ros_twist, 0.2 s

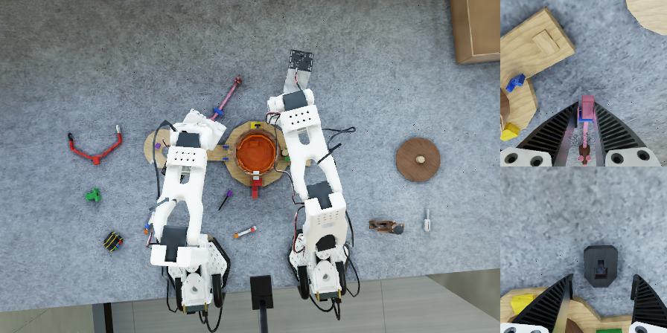R 246 -86 24, 0 -2 -100, -22 -97 2, 39. L 253 76 28, 29 -7 -96, 59 80 12, 9. Camera 156 -9 696, 1 1 -100, -10 -100 -1

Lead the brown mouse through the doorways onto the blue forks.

right_twist: {linear: {x: 0.000, y: 0.000, z: 0.000}, angular: {x: 0.00, y: 0.00, z: 0.00}}
right_gripper: {position: 0.040}
left_twist: {linear: {x: -0.010, y: 0.018, z: -0.001}, angular: {x: 0.00, y: -0.02, z: 0.09}}
left_gripper: {position: 0.021}
